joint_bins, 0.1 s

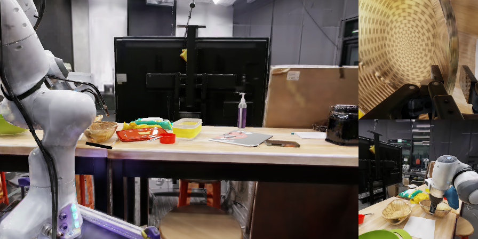R joints 13 -32 37 -158 -11 139 19, 319 236 44, 38 -22 -90, -49 77 -40, 24. Camera -390 -577 229, 89 43 -14, 44 -90 2

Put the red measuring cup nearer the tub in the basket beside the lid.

128 128 128 128 128 128 128 85
